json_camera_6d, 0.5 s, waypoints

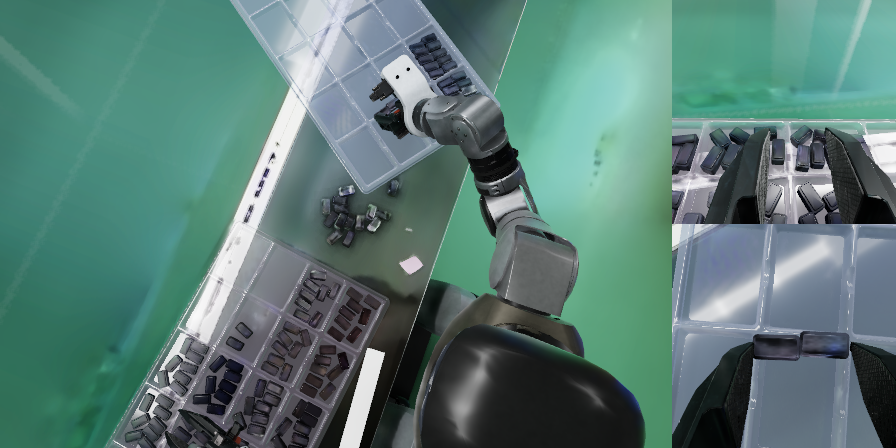R 92 -191 867, -38 -29 88, 79 -60 15, 53. L -218 276 717, -81 -42 40, 51 -85 14, 29. Camera 881, 0 -22 -98
{"right": {"position": [0.092, -0.191, 0.867], "rotation": [-0.486, -0.747, -0.454, 0.786, -0.600, 0.147], "gripper": 0.053}, "left": {"position": [-0.218, 0.276, 0.717], "rotation": [-0.283, -0.320, -0.904, 0.506, -0.850, 0.143], "gripper": 0.029}}

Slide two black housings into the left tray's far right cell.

{"right": {"position": [-0.071, -0.079, 0.841], "rotation": [-0.648, -0.578, -0.495, 0.577, -0.797, 0.175], "gripper": 0.046}, "left": {"position": [-0.219, 0.276, 0.718], "rotation": [-0.282, -0.320, -0.904, 0.506, -0.850, 0.143], "gripper": 0.028}}
